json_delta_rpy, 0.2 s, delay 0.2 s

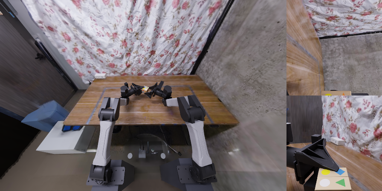R 575 -5 115, 50 86 8, 86 -50 9, 74. L 594 33 121, 62 -78 5, -12 -3 99, 46. Camera 11 36 644, 69 0 -72, -2 -100 -1

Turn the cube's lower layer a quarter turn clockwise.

{"right": {"position": {"x": -0.3, "y": -1.5, "z": 1.3}, "grip": 0.99}, "left": {"position": {"x": 0.4, "y": 0.3, "z": 0.7}, "grip": 0.40}}
